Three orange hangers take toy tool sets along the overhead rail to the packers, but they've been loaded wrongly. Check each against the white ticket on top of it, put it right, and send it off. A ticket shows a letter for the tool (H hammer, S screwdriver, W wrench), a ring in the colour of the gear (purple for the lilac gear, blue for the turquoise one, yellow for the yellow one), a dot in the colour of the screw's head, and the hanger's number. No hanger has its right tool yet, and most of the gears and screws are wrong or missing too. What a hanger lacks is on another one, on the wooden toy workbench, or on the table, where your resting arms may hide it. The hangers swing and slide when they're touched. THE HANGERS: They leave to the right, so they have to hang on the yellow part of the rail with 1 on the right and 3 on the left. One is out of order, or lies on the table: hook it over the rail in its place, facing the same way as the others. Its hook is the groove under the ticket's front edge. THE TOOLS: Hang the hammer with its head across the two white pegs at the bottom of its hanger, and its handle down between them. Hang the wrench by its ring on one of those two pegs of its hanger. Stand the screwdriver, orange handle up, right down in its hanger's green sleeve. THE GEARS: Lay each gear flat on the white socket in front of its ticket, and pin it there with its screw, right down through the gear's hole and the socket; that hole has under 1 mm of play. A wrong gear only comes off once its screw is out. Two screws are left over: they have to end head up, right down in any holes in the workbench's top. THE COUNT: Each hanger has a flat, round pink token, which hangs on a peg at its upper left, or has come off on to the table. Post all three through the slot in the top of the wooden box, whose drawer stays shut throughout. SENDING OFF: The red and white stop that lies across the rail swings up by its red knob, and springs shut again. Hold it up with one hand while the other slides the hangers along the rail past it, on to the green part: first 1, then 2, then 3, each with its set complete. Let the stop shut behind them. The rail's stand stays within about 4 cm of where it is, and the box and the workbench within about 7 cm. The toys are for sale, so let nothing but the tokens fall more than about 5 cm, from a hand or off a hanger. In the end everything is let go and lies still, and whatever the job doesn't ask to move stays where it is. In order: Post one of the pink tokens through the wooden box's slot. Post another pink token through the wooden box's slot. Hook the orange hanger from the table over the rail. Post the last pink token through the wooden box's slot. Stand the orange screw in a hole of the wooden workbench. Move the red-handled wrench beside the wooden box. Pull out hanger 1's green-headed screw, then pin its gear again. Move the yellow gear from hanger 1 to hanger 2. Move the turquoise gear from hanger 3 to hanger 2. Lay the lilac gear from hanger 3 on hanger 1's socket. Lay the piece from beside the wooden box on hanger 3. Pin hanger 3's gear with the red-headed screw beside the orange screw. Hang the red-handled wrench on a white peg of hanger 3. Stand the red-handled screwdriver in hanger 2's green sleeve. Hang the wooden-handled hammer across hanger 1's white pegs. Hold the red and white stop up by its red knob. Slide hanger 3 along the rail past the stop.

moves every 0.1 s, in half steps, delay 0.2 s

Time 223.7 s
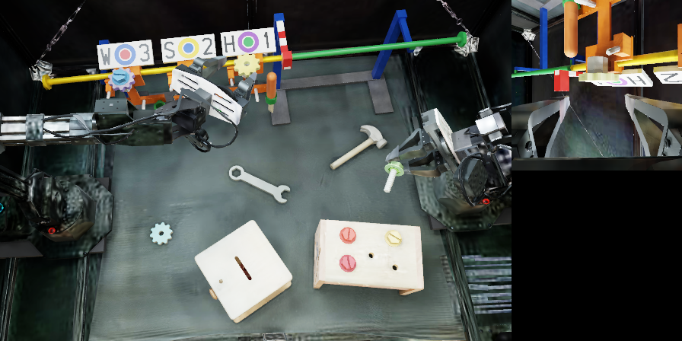C569 R560686326422561488560569461025 L490675375551541576583499445062

R498522494497500492490 L498512500
R496520496498500494490 L498510500
R496522496499500492490 L498510500
R496522496499500492490 L498510500
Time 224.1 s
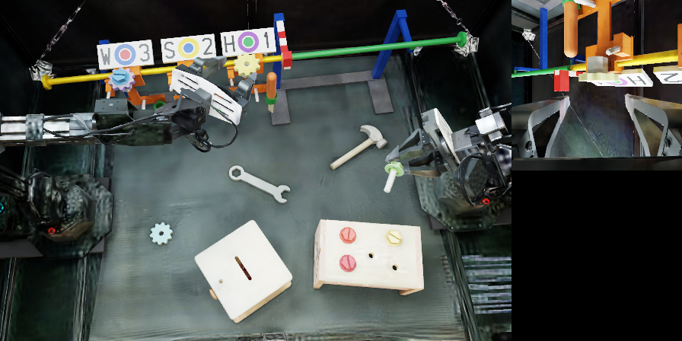C569 R561686326422561488560569461025 L490675375551541576583499445062

R496520496498500494490 L498508498
R496520496498500494490 L498508498
R496522494497500492490 L498512500
R496520496497500492490 L500510498
R496522496499500492490 L500510498
R496522496499502492490 L498510500
R496524494497500492490 L498510500
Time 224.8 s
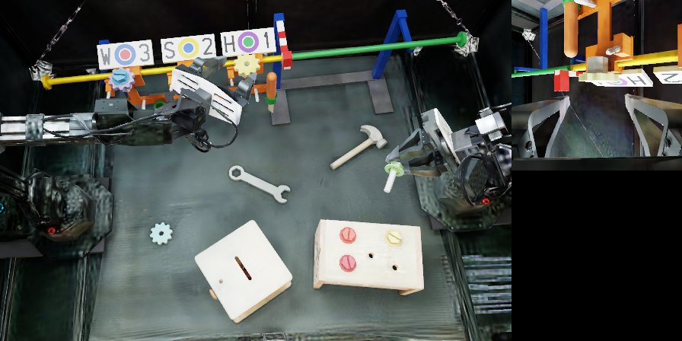C569 R560686326422561488560569461025 L490675375551541576583499445062

R497520492498498494490 L500510498
R496522494497500492490 L498508500
R496522494497500492490 L500510498
R496522496497500492490 L498516498
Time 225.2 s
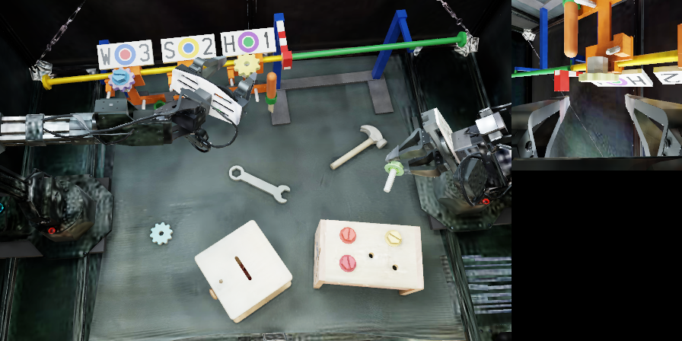C569 R560686326422561488560569461025 L490675375551541576583499445062

R496520494499500492490 L496520496
R496522496499502492490 L496518498
R496520494499500492490 L498514496
R497520492496498494490 L500510496
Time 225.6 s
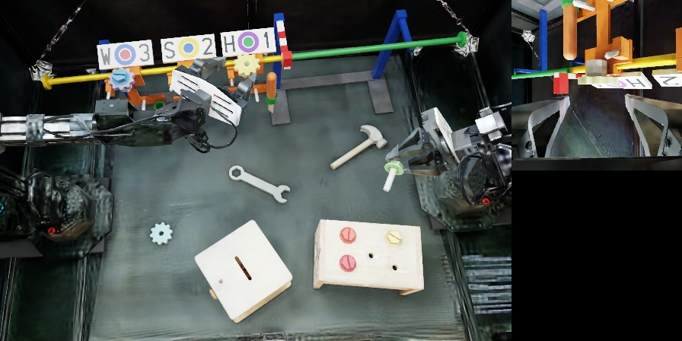C569 R560686327422561489560569460025 L490676375550542576583500445062

R496522494496498494490 L500508498
R496522496497500492490 L500510496
R496522496497502492490 L500508496
R496522494497500492490 L500506496
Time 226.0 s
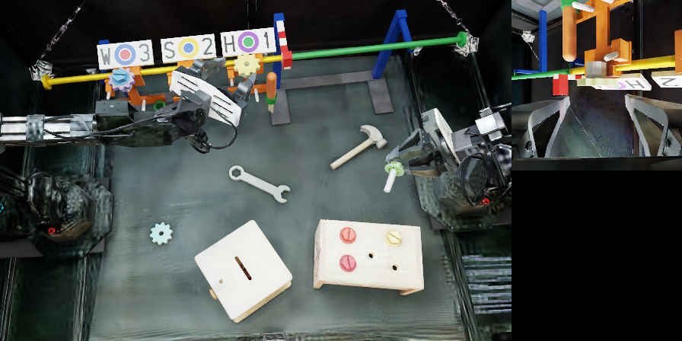C569 R560686326422561488560569460025 L490676375550542576583500445062

R497520492499498492490 L500506496
R498522494499500492490 L500506496
R496522494499500492490 L500508496
R497522492497498492490 L500508496
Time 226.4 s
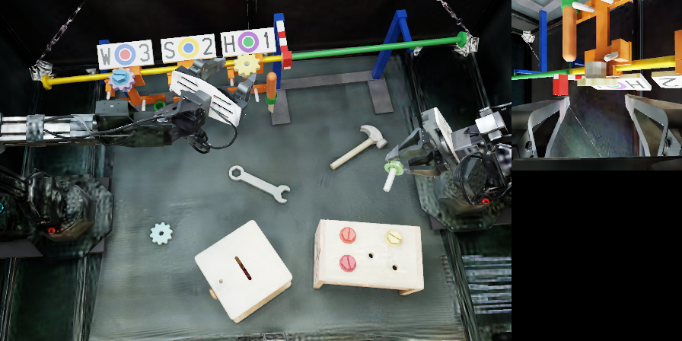C569 R560686327422561489560569460025 L490676375550542576583500445062

R497520492496498494490 L500508498
R496522494496500494490 L500508496
R496520494496500494490 L500508496
R496522494497500492490 L500508496
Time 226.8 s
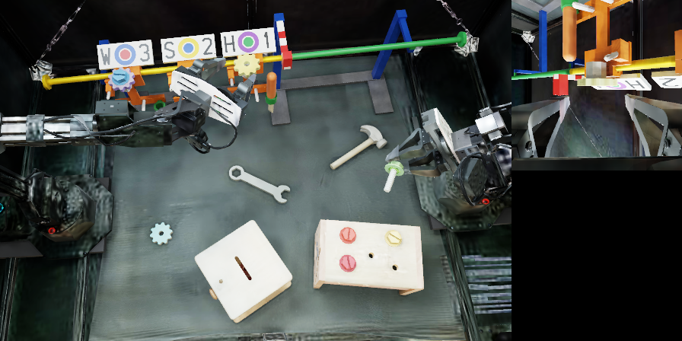C569 R560686326422561488560569461025 L490676375550542576583500445062

R496522494497500492490 L500508496
R496522494499500492490 L500508496
R496522494499500492490 L500506496
R496522494497500492490 L500504496
R497522492497500492490 L500506496
R496522494499500492490 L500506496
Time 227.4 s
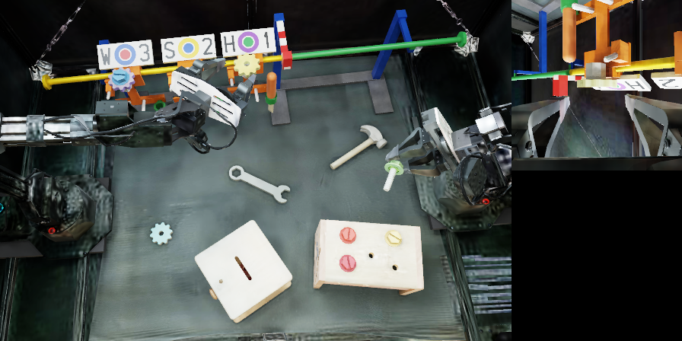C569 R560686326422561488560569460025 L490677375550542576583500445062

R496520494499500492490 L500504496
R497522492497498492490 L500504496
R497522492497498492490 L500506496
R496520494497500492490 L500506496
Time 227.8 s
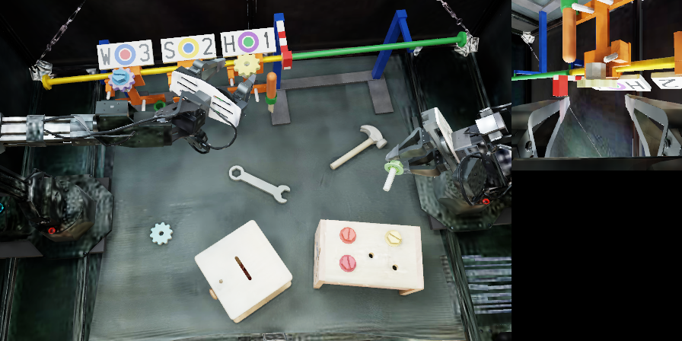C569 R561686326422561488560569461025 L490677375550542576583500445062

R496520494497500492490 L500504496
R496520494498500494490 L500504496
R496522494499500492490 L506508506
R497520492499498492490 L515514513
